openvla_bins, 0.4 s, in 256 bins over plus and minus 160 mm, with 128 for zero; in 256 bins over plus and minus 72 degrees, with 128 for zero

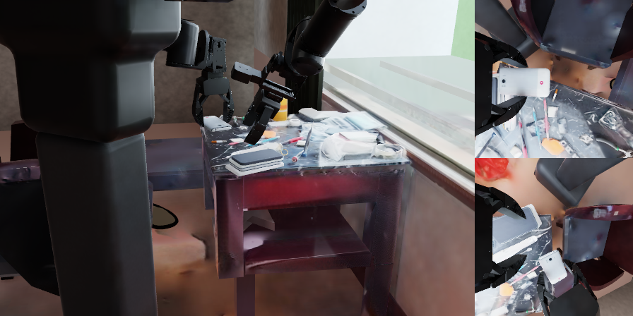R 25 -62 1327, -44 71 54, -1 -61 79, 83. L -70 -99 1428, 1 94 34, 90 -16 41, 72. Camera 484, 0 -94 -34

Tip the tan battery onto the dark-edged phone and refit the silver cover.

118 124 133 135 136 155 225 128 127 128 128 128 128 159
